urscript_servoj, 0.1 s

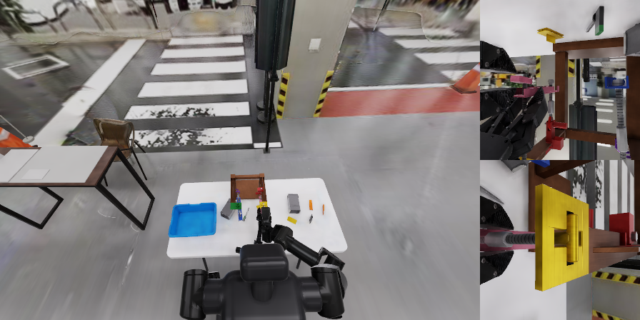R joints -22 -30 54 -106 -59 20 -59, 519 -80 144, 85 0 -53, 0 -100 0, 26. L joints -13 9 -79 -80 130 -59 -34, 422 -64 114, 97 -24 0, 0 0 100, 18. Camera -84 47 1376, 65 1 -76, -2 -100 -3
servoj([-0.3838, -0.5232, 0.9409, -1.8567, -1.0245, 0.3413, -1.0257]) # right
rq_move(192) # right
servoj([-0.2236, 0.1549, -1.3836, -1.3958, 2.2720, -1.0229, -0.5970]) # left
rq_move(212) # left

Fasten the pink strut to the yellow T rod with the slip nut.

servoj([-0.3823, -0.5172, 0.9435, -1.8394, -1.0164, 0.3336, -1.0163]) # right
rq_move(255) # right
rq_move(210) # left
